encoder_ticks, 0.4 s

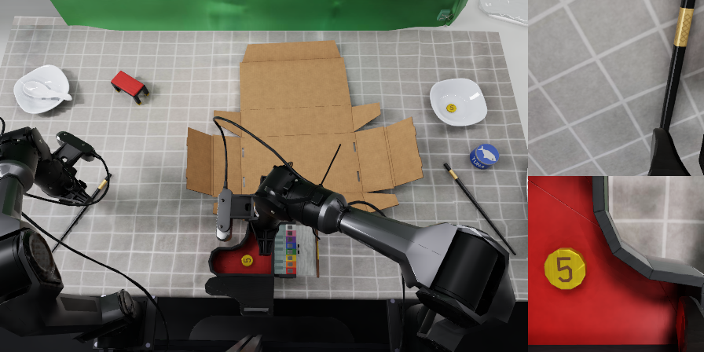R joints 58 102 -74 4 57 -33, 178 26 86, 1 16 -99, 100 0 1, 10. L joints 23 92 -55 4 61 52, 235 419 61, -8 5 -100, -50 -87 0, 21. Camera 2 2 856, 34 2 -94, 2 -100 -2
2711,3206,1210,2093,2702,1670,10,2305,3091,1420,2090,2740,2643,21

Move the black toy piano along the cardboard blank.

2708,3205,1222,2106,2684,1668,26,2305,3091,1420,2090,2740,2643,21
